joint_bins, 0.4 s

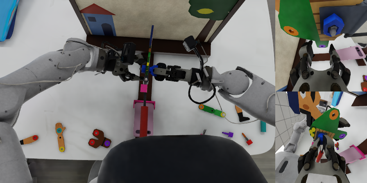R joints -23 -37 -4 -93 51 -30 28, 398 -25 276, 16 98 -6, 23 -10 -97, 8. L joints 8 -62 30 -63 44 -40 43, 418 9 199, -11 -94 -31, -99 11 1, 51. Camera 193 31 1072, 17 0 -99, 1 -100 0

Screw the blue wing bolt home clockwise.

129 127 128 129 196 167 157 0 128 128 128 128 128 128 128 110
